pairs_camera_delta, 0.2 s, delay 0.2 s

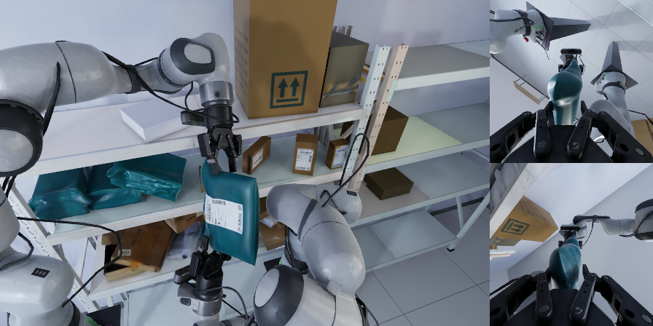R -84 200 755, 13 -97 -20, -64 7 -76, 64. L -54 20 715, 11 99 -3, 64 -5 77, 63. Camera 907, 0 -80 -61

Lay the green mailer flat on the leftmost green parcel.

R: position x=+0 y=-4 z=-1 rotation rx=+0.2 ry=-0.1 rz=+0.5 grip=-39 | L: position x=-2 y=+5 z=+6 rotation rx=+0.0 ry=+0.2 rz=+0.5 grip=-41
